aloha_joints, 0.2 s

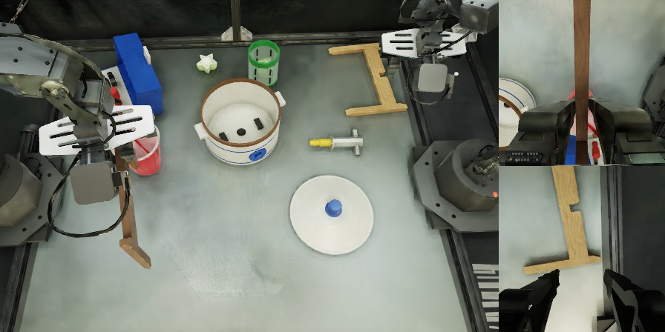R joints -58 -20 43 -6 65 -140, 219 -358 116, 7 -4 -100, -8 -100 3, 48. L joints -8 -12 15 2 89 73, -23 182 224, 0 0 -100, -21 98 0, 12. Camera -317 -14 778, 44 -1 -90, -3 -100 0
[-0.147, -0.216, 0.262, 0.027, 1.546, 1.267, 0.22, -1.005, -0.345, 0.744, -0.099, 1.128, -2.442, 0.89]

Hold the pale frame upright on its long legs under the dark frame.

[-0.147, -0.211, 0.260, 0.029, 1.544, 1.266, 0.00, -1.063, -0.213, 0.766, -0.059, 1.013, -2.575, 0.89]
